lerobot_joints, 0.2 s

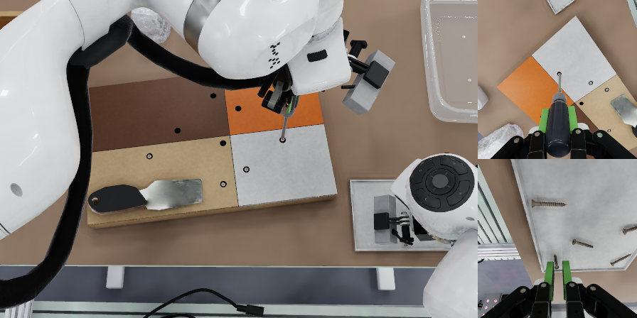R joints 34 -21 -11 -161 -33 126 -40, 317 -352 27, 1 -42 -91, 100 0 1, 14. L joints -24 22 -24 -82 9 101 70, 484 -49 210, 0 1 -100, -90 44 0, 27. Camera 153 0 856, 34 3 -94, 1 -100 -3
{"right_j1.pos": 34.3, "right_j2.pos": -20.8, "right_j3.pos": -10.7, "right_j4.pos": -160.9, "right_j5.pos": -33.3, "right_j6.pos": 125.9, "right_j7.pos": -39.9, "right_grip.pos": 16, "left_j1.pos": -23.8, "left_j2.pos": 21.6, "left_j3.pos": -24.4, "left_j4.pos": -82.1, "left_j5.pos": 9.0, "left_j6.pos": 101.5, "left_j7.pos": 69.6, "left_grip.pos": 30}

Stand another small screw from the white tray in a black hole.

{"right_j1.pos": 32.8, "right_j2.pos": -29.8, "right_j3.pos": -18.2, "right_j4.pos": -164.4, "right_j5.pos": -28.2, "right_j6.pos": 129.4, "right_j7.pos": -51.4, "right_grip.pos": 17, "left_j1.pos": -26.0, "left_j2.pos": 20.8, "left_j3.pos": -21.5, "left_j4.pos": -82.9, "left_j5.pos": 7.7, "left_j6.pos": 102.3, "left_j7.pos": 47.2, "left_grip.pos": 0}
